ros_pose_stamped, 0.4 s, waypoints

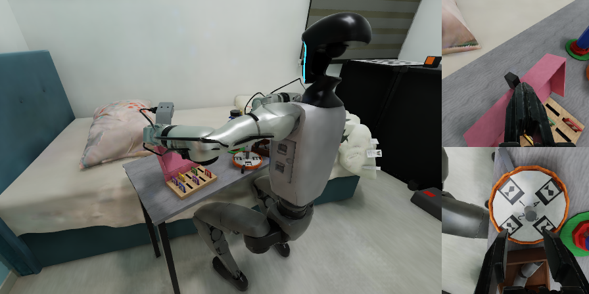R 223 -23 170, -6 23 -97, 98 19 -2, 41. L 335 268 255, 67 -57 -47, -65 -76 0, 0. Camera -272 501 563, 70 -51 -49, -59 -81 0
right_pose: {position: {x: 0.2232, y: -0.0227, z: 0.1705}, orientation: {x: -0.634, y: -0.764, z: -0.069, w: 0.099}}
right_gripper: {position: 0.0411}
left_pose: {position: {x: 0.3351, y: 0.2685, z: 0.2547}, orientation: {x: 0.805, y: -0.295, z: 0.483, w: 0.177}}
left_gripper: {position: 0.0000}

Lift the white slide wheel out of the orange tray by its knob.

right_pose: {position: {x: 0.2323, y: -0.0200, z: 0.1744}, orientation: {x: -0.642, y: -0.755, z: -0.088, w: 0.099}}
right_gripper: {position: 0.0404}
left_pose: {position: {x: 0.3430, y: 0.2717, z: 0.2563}, orientation: {x: 0.809, y: -0.289, z: 0.482, w: 0.172}}
